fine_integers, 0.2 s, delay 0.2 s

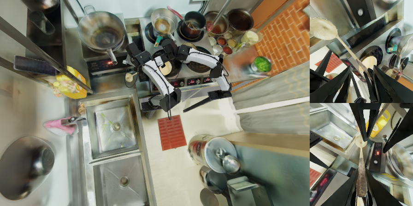R 259 293 533, -3 81 -58, 81 36 46, 17. L 247 363 568, 44 -11 -89, 79 -42 45, 50. Camera -185 423 1288, 21 -13 -97, -19 -98 9
25863,29307,53330,-11111,-21942,-11024,1659,24712,36290,56834,23478,14522,4643,4979

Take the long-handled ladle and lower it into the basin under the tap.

25951,29225,53215,-11145,-21942,-10999,0,24197,36783,55204,19580,17899,3850,5021
